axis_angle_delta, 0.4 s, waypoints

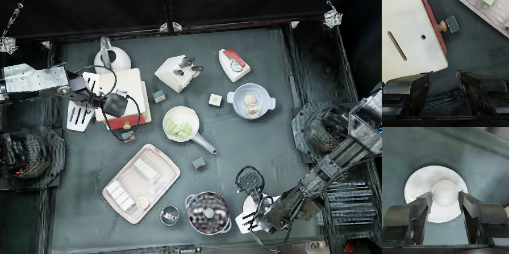R -232 -216 30, 2 -3 -100, -31 95 -3, 36. L 80 227 162, -1 0 -100, -97 25 1, 34. Camera -191 -25 909, 27 -2 -96, -9 -100 -1

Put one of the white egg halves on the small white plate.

right position: 0.1 -0.1 0.0; rotation: 0.32 0.92 -0.22 0.4; gripper: 5.0
left position: 0.0 0.0 0.0; rotation: 0.27 -0.61 0.75 0.3; gripper: 3.3
